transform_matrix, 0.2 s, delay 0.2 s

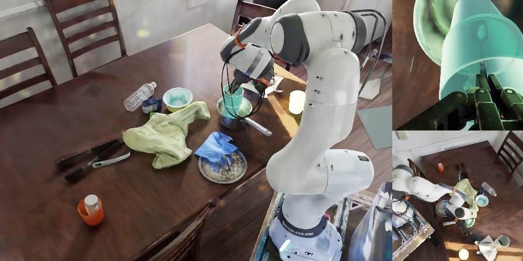R 406 -467 140, 38 0 -92, 0 100 0, 9. Camera 63 586 1060, 29 -63 -72, -90 -43 1
matrix: -0.923 0.000 0.385 0.406 0.001 1.000 0.001 -0.467 -0.385 0.002 -0.923 0.140; gripper: 0.009

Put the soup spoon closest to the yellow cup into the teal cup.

matrix: -0.923 0.000 0.384 0.405 0.001 1.000 0.002 -0.467 -0.384 0.002 -0.923 0.140; gripper: 0.024
